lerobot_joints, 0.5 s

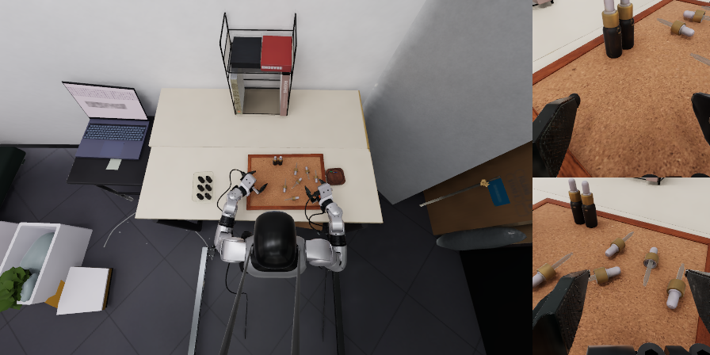R joints 4 -30 -13 -29 25 34 27, 302 -181 91, 86 41 -31, 44 -90 2, 72. L joints -17 24 -7 -9 -10 28 -36, 342 70 59, 67 -67 -33, -72 -69 -4, 82. Camera -28 23 1045, 36 2 -93, 1 -100 -1
{"right_j1.pos": 3.7, "right_j2.pos": -29.9, "right_j3.pos": -13.2, "right_j4.pos": -28.8, "right_j5.pos": 25.3, "right_j6.pos": 34.5, "right_j7.pos": 27.1, "right_grip.pos": 87, "left_j1.pos": -17.1, "left_j2.pos": 24.1, "left_j3.pos": -7.0, "left_j4.pos": -8.9, "left_j5.pos": -10.3, "left_j6.pos": 28.4, "left_j7.pos": -36.3, "left_grip.pos": 100}

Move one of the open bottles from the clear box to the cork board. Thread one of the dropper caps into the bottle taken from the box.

{"right_j1.pos": -4.8, "right_j2.pos": -42.1, "right_j3.pos": -4.4, "right_j4.pos": -19.9, "right_j5.pos": 15.2, "right_j6.pos": 25.2, "right_j7.pos": 37.3, "right_grip.pos": 70, "left_j1.pos": -12.5, "left_j2.pos": 30.6, "left_j3.pos": 8.5, "left_j4.pos": -27.4, "left_j5.pos": -18.0, "left_j6.pos": 53.9, "left_j7.pos": -32.8, "left_grip.pos": 81}
